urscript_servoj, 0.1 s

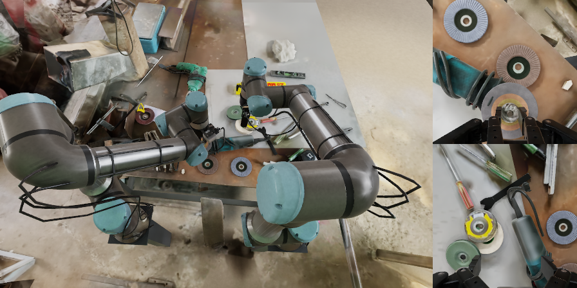R joints 97 -88 112 -114 -90 -73, 456 -145 166, 0 0 -100, -98 19 0, 87. L joints 35 -87 123 -126 -90 -94, 362 50 96, 0 0 -100, -64 77 0, 28. Camera -135 -33 1038, 46 1 -89, 4 -100 1
servoj([1.6870, -1.5364, 1.9516, -1.9886, -1.5730, -1.2657]) # right
rq_move(1) # right
servoj([0.6174, -1.5244, 2.1517, -2.2021, -1.5701, -1.6414]) # left
rq_move(172) # left

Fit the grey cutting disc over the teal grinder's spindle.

rq_move(0) # right
servoj([0.6191, -1.5190, 2.1515, -2.2073, -1.5707, -1.4970]) # left
rq_move(255) # left
